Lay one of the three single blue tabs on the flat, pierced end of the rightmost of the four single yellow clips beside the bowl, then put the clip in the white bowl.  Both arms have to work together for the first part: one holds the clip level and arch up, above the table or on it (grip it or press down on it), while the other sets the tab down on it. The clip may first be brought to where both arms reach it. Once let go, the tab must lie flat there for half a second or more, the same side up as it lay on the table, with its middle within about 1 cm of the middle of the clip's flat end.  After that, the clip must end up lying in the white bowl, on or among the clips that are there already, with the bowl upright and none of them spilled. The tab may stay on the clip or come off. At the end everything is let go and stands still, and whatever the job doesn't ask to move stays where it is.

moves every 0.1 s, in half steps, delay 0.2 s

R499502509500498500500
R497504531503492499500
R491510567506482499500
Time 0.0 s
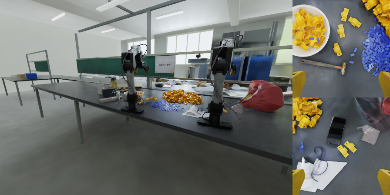C513 R646512494520587544592499461094 L487511569519589541592499460094

R480518608508472498500
R459530640508464498500
R432540665510456499500
R400552683511450502500
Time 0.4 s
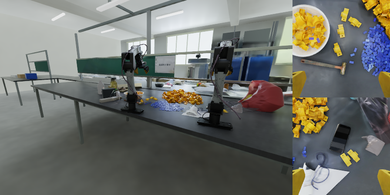C513 R644514509516585550596498473094 L487511569519589541592499460094

R362562690514444504500
R320572689516440505500
R277582674515436507500
R242596648514434509500
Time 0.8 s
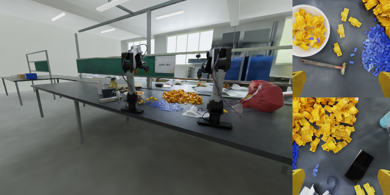C513 R624525543500580560600497504094 L487511569519589541592499460094

R321564586507456507500
R305564562508456510500
R272568555515450510500
R210596540514440511500
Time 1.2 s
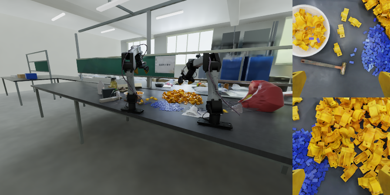C513 R589540562479576562594498534094 L487511569519589541592499460094

R281584507502454508500
R295576485504458509500
R295558477513460513500
R271576455513454513500
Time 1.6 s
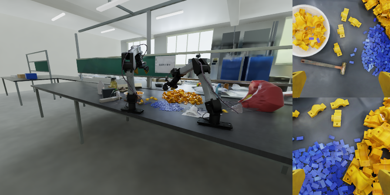C513 R548557565459572556580499560094 L487511569519589541592499460094

R267594420504452509500
R308582418502458508500
R364552438504470509500
R416524464504482509500
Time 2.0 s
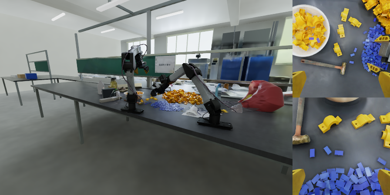C513 R512572554442566547562498578094 L487511569519589541592499460094

R460504489503492507500
R481494500501496506500
R488492504
R488492504
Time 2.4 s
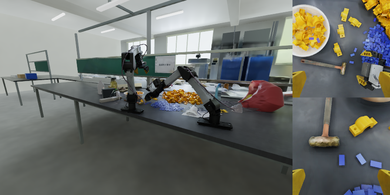C513 R503576549438565544557498582094 L487511569519589541592499460094

R488492504
R488492504
R490494505
R493496503
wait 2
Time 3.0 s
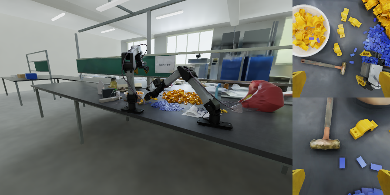C513 R502575550436563544556499583094 L487511569519589541592499460094

hold
R494508506500500500460
R489516510500498500460
R484530514500498500460
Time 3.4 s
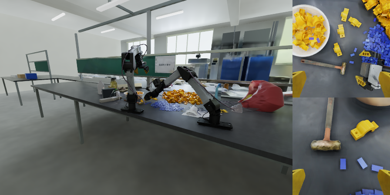C513 R502575550436563544556499583074 L487511569519589541592499460094

R480538516498496499477
R482542514499496497488
R486538510499494497500
R491532506
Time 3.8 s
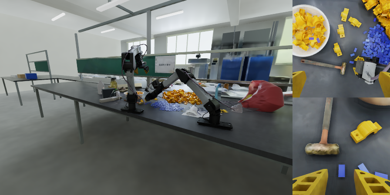C513 R498581554435563543555500584032 L487511569519589541592499460094

R493526503
R496522500
R497518501
R497518501503496499500
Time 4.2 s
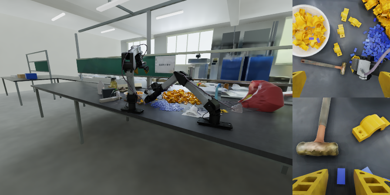C513 R497585554435563541554501584032 L487511569519589541592499460094

R499512502
R500514500
R500516500
R501514498
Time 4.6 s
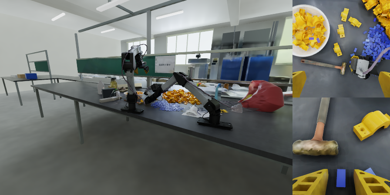C513 R496587555434563541554501584032 L487511569519589541592499460094

R501510498
R501506498
R502506497
R502506497
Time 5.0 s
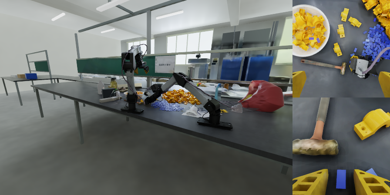C513 R496588555434562541553501585032 L487511569519589541592499460094

R502506497
R502508497
R504506498
R503506499
R503506499
R501506498
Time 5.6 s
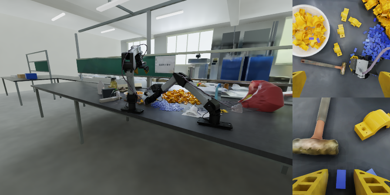C513 R496588555434562541552500585032 L487511569519589541592499460094

R501506498
R501506498
R503506499498500499476 L508506517495494497500
R501506498498500499476 L515514536489488495500
R501506498498500499489 L524522555484478492493
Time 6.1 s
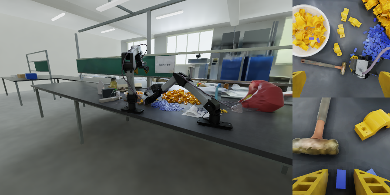C513 R496588555434562541552499585019 L487512569518589541592499460094

R501506498 L533522568482472491493
R501504498 L529510556489474491500
R501504498 L530514557489472491500
R501504498 L534516559489470491500
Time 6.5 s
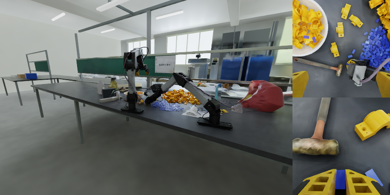C513 R496588555434562541552499585010 L490519579516594530595493471088

R501504498 L533516556491474492500
R506484494 L533526556490472494493
R508462491 L537528558489470495493
R509450489 L535526557492472495500
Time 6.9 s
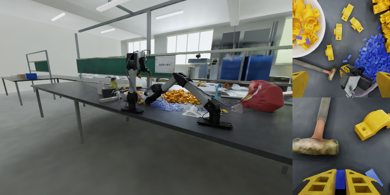C513 R496588555434562541552499585010 L494525587515596523598488484084

R519428477 L535534553490472496500
R528408466 L533534549490472496500
R535388456507500504500 L536536551492470497500
R521388473510500506500 L528524539497478498500
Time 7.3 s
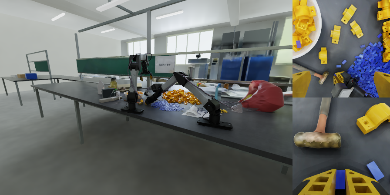C513 R501587549437568537552502585010 L500534595513598515599486500081

R523384472512500510500 L529528537496478500493
R534392460512500510500 L531532541496476500493
R546398446511500509500 L535544546493474500500
R530404464512500510500 L528536534493478500500
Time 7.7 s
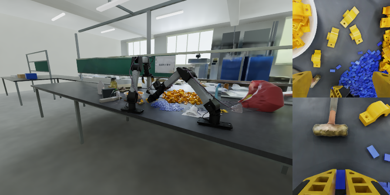C513 R505581543437568537552502585010 L503540600512599511599487510075

R518410476514500511500 L528540534494476501500
R517422477514500511500 L532544536494474501500
R521432473512500507500 L536552537492474502500
R514432485511500509500 L537566535491472504493
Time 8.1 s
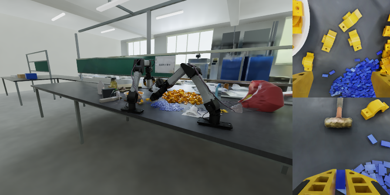C513 R510576537437568537552502585010 L507549604510599505597489522075

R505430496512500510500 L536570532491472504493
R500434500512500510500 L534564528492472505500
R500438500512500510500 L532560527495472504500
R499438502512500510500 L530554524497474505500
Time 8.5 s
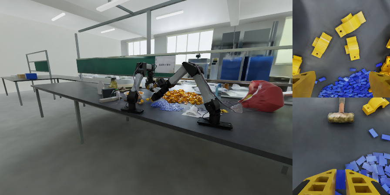C513 R512575535437568537552502585010 L511562608507600498594494535068

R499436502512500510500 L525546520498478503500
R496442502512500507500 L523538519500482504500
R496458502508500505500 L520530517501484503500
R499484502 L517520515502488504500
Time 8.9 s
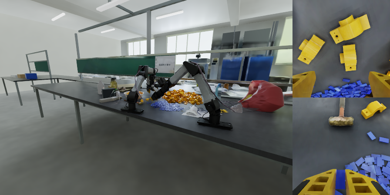C513 R512570535435564540552500585010 L514571609505600493589499545068

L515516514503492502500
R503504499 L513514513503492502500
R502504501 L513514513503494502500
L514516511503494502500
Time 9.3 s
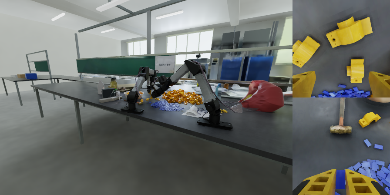C513 R512567535434563541552500585010 L516575610504600492587501549068

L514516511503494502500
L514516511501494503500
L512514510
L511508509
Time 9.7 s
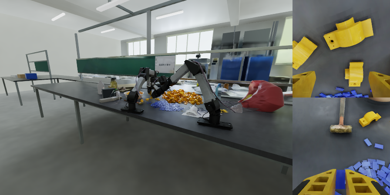C513 R512567535434563541552500585010 L517577611504600492586501552068

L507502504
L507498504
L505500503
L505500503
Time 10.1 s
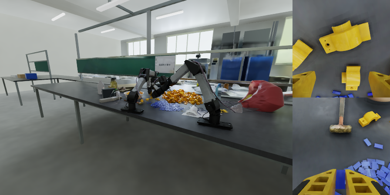C513 R512567535434563541552499585010 L517578611504600492585501553068

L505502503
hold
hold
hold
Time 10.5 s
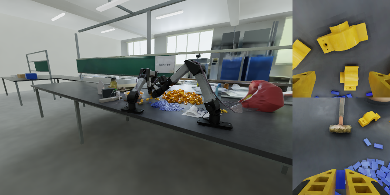C513 R512567535434563541552499585010 L518578612503600493585501553068

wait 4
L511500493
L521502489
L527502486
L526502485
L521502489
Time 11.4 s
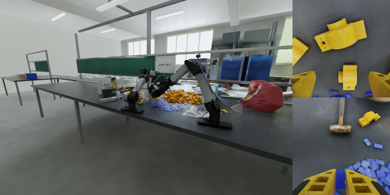C513 R512567535434563541552499585010 L520578611502600493585502552068

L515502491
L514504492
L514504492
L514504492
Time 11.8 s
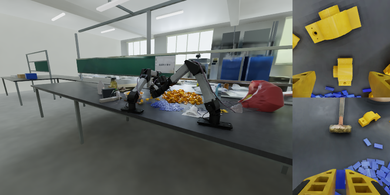C513 R512567535434563541552499585010 L524578609502600493585502552068

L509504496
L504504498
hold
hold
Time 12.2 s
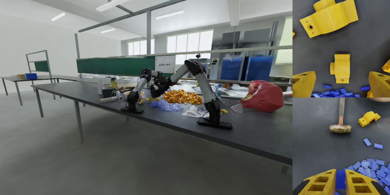C513 R512567535434563541552499585010 L525578608502600493585502552068

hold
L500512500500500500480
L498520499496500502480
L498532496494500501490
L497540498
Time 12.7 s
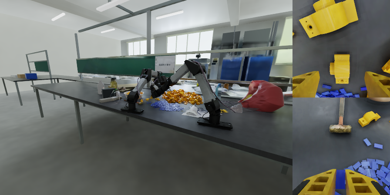C513 R512567535434563541552499585010 L525579608502600493585502553049

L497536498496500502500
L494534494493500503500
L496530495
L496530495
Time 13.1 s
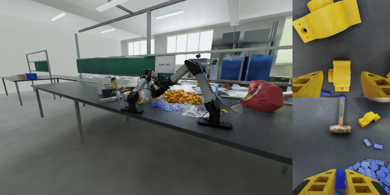C513 R512567535434563541552499585010 L525583608501600491585503553049

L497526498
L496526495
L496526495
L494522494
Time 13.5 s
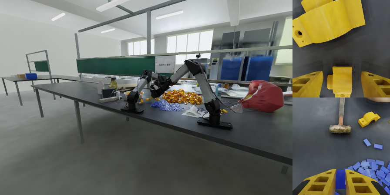C513 R512567535434563541552499585010 L525586608501600491585504553048

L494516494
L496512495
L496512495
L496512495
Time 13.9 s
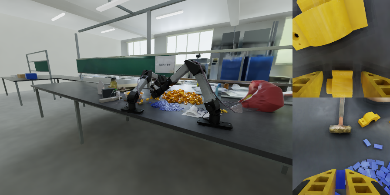C513 R512567535434563541552499585010 L525588608501600490585504552048

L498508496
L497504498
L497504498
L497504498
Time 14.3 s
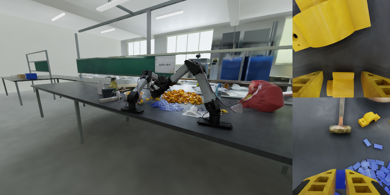C513 R512567535434563541552499585010 L525588608501600490585505552048

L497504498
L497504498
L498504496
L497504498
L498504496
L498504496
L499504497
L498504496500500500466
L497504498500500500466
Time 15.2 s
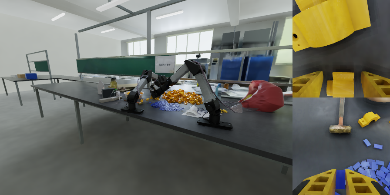C513 R512567535434563541552499585010 L525588608502600491585503553040

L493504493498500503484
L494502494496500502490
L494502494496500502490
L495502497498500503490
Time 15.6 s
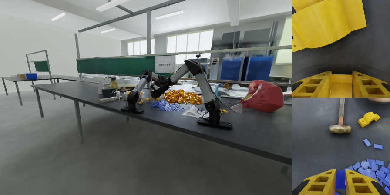C513 R512567536434563541552499585010 L526589608502600491585503553025

R501498522498508499500 L492482495499500502490
R502496542498516499500 L486460491502500501490
R505494564498526499500 L469442478
R512498578497534498500 L454424469
R517502570497534498500 L456418480507502497490
R524500571497536501500 L452414482512502496490
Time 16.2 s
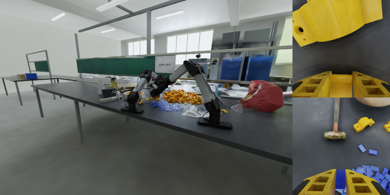C513 R510565543437563546558498581010 L522588603500599486585507552025

R525500573497538501500 L448418474512504496490
R522498566497534501500 L454428476512504496490
R526500561497534501500 L458436481512504496490
R524502553497530501500 L462448481512504496490
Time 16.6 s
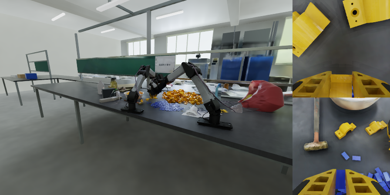C513 R511564554445563555570498571010 L514581596499599485585508553025

R522502547497528501500 L465454480509504496490
R523504538497524501500 L471454486509504496490
R522504533497522501500 L475454494512504496490
R518506523497518501500 L483456501512504496490
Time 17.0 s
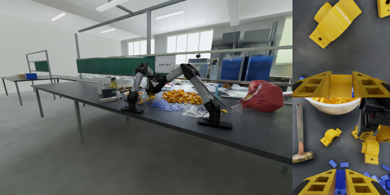C513 R513563561452563561578498563010 L508579590499599485585509552025

R518506521497516501500 L486458503512504496490
R516508520498514499500 L488462504512502496490
R516506520498514499500 L485462502511502497490
R516506520498514499500 L485462502511502497490
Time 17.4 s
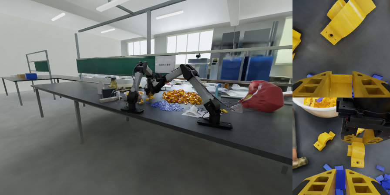C513 R513563564456562564582498558010 L506578588499599485585509552025

R518508521497514501500 L486460503512502496490
R517508518497512501500 L489462507512502496490
R516510512497510501500 L493462512512502496490
R513508506497508501500 L496462514512502496490
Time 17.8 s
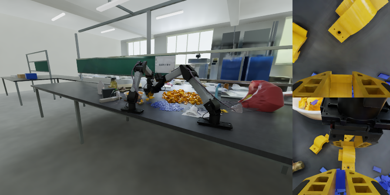C513 R514563566458562566583498555010 L504578586499599484585509552025

R511508505497506501500 L498462515512502496490
R510508504497506498500 L498464515512502496490
R510508504498506499500 L498462515512502496490
R508506505 L497468512511502497490
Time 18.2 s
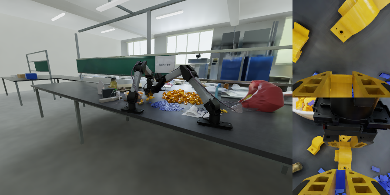C513 R515563566459563566584498554010 L504577586500599485585508552025

R507506504 L498480511508502498490
R506506501 L500492507
R503506499 L500498504
R499506497
